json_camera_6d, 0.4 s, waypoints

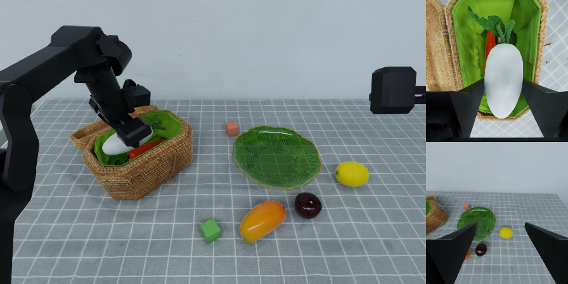R 314 -75 394, -1 -9 100, 100 -1 1, 86. L -211 -11 592, 7 66 75, 68 52 -52, 56. Camera 532, 0 -73 -69
{"right": {"position": [0.314, -0.075, 0.394], "rotation": [-0.008, -0.996, -0.088, 1.000, -0.009, 0.009], "gripper": 0.086}, "left": {"position": [-0.211, -0.011, 0.592], "rotation": [0.731, -0.543, 0.414, 0.679, 0.517, -0.521], "gripper": 0.056}}

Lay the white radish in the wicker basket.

{"right": {"position": [0.314, -0.075, 0.394], "rotation": [-0.007, -0.996, -0.089, 1.000, -0.008, 0.009], "gripper": 0.086}, "left": {"position": [-0.210, 0.013, 0.617], "rotation": [0.730, -0.508, 0.457, 0.681, 0.486, -0.548], "gripper": 0.050}}
